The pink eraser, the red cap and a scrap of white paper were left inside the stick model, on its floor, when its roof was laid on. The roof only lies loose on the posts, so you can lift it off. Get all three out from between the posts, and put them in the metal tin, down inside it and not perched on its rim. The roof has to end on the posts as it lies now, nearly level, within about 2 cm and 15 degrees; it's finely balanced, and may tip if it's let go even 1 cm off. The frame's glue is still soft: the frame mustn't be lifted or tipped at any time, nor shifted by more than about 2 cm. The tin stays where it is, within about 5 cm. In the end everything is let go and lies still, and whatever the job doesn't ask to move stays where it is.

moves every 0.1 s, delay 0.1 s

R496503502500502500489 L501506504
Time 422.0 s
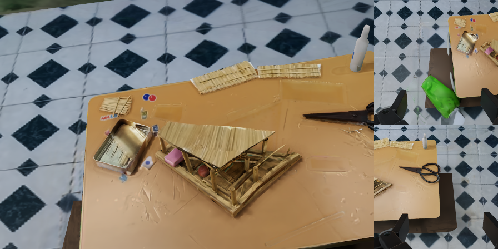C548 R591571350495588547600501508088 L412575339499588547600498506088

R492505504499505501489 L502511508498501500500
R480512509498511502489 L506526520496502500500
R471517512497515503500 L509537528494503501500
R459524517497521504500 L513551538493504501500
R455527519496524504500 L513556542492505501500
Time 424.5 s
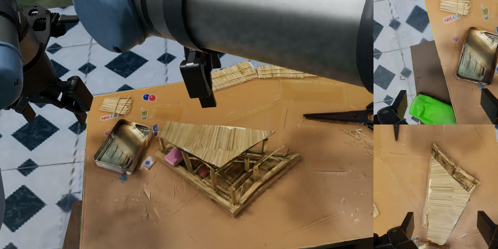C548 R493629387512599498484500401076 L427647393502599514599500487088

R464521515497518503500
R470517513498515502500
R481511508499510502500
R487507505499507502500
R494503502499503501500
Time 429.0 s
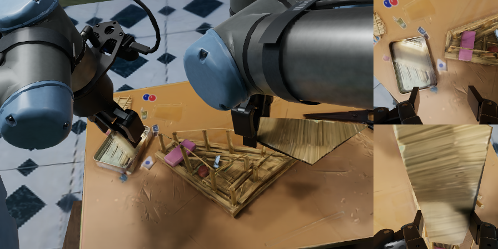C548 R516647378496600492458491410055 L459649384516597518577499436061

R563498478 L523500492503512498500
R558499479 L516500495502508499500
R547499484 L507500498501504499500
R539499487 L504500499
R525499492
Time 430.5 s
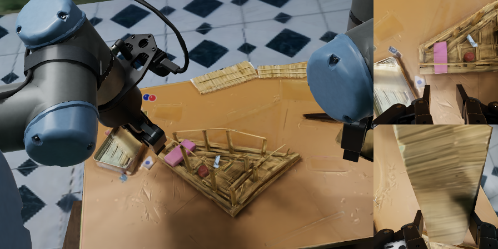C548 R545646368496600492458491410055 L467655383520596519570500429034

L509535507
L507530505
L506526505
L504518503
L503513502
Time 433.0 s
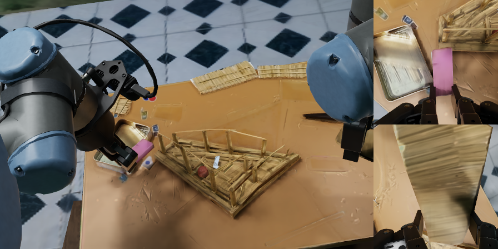C548 R545646369496600492458491410055 L453662383518596521575500434020

L483502530500493500490
L487510524500494500490
L493521513
L497526507
L499523501
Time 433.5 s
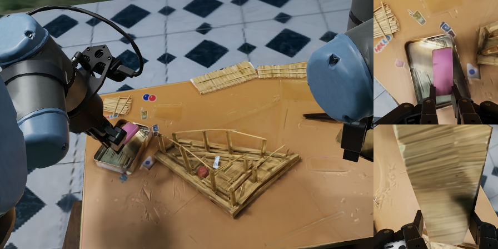C548 R545646369496600492458491410055 L446666394516596522581500441020

L500517500
L500508500
L500504500
hold
hold
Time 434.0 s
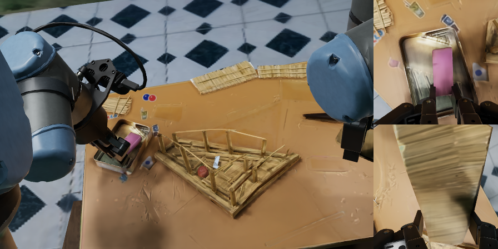C548 R545646369496600492458491410055 L446672393516596522581500441020

L500499500501500500514
L500499500501500500510
L500499500500500500510
L500498501
L500492501
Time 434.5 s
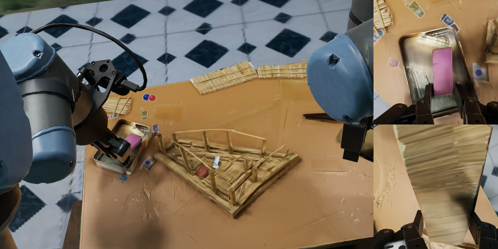C548 R545646369496600492458491410055 L446672393516596522581500441031

L500486500
L501472500
L503462500
L513461498498497501493
L524467496496494502493
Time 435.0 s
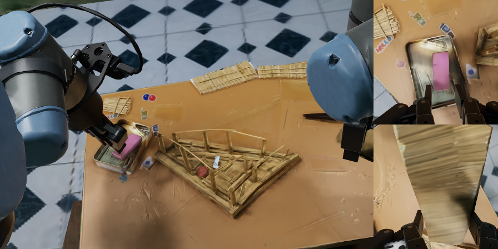C548 R545646369496600492458491410055 L447662393516596522581500441030

L538479493494490503493
L545485492493488503500
L556490489492486504500
L561490488490485505500
L562492488490485505500
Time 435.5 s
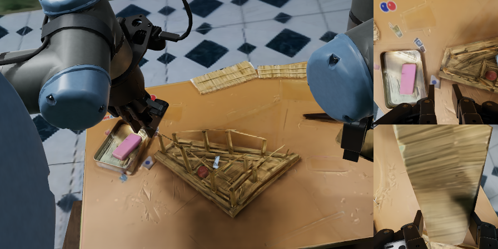C548 R545646369496600492458491410055 L466653391508599513590498456023

L558492489490485505500
L548494491493488504500
L540495492494490504500
L525498495496494502500
L517499497497496501500
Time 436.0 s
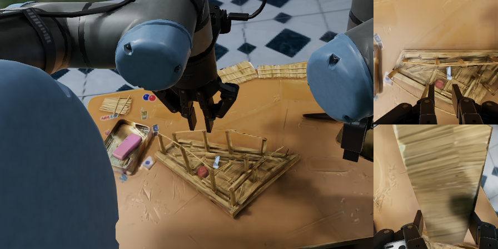C548 R545646369496600492458491410055 L490649387500600501597500476023

L507501498
L504501499
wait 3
L500498499
L500495499
L500507499
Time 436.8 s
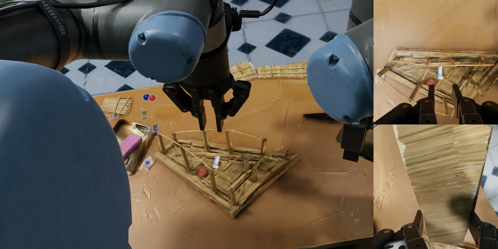C548 R545646369496600492458491410055 L492649387500600500597500478023

L500520500500501500500
L500534500
L500537500
L500538500
L500538500
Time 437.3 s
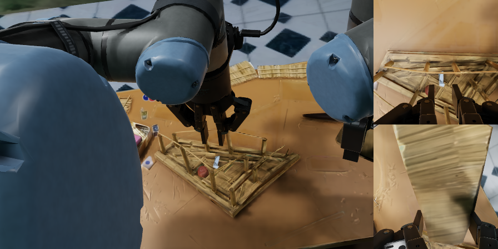C548 R545646369496600492458491410055 L492660387500600500597500477023

L500531500
L500525499
L500516499
L500513499
L500506500
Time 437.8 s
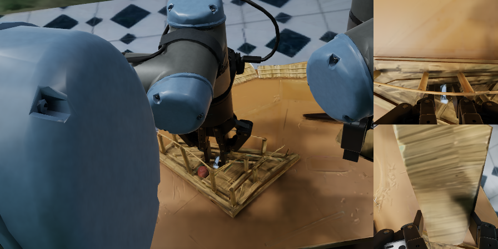C548 R545646369496600492458491410055 L492672387500600500597500477023

L500503500
L500502499
L500502499
L500502499
L500502499
L500502499
L500502499
L500502499500500500477
L500502499500500500477
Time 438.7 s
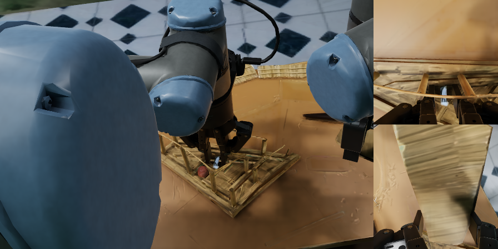C548 R545646369496600492458491410055 L492672387500600500597500477023

L500502499500500500478
L500502498499500500493
L500502498499500500492
L500502498499500500492
L500502498
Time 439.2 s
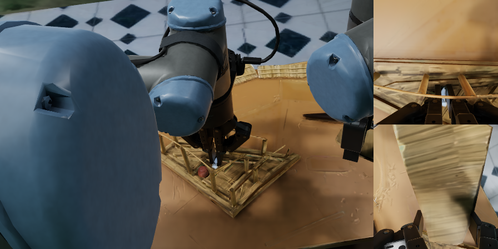C548 R545646369496600492458491410055 L492672387500600500597500477009

L500502498
L499502498
L499502498
L500496498
L500490498
L500474499
L500462501
L499455501
L499457501
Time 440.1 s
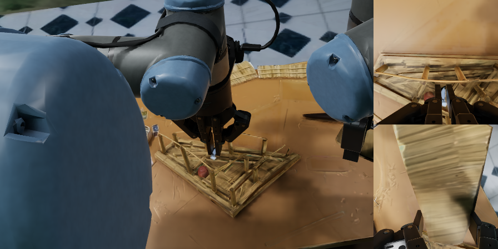C548 R545646369496600492458491410055 L492663386500600499597500477009

L489465506
L480474511501499500492
L468490517500498500492
L463499520500497500492
L451508526500497500492
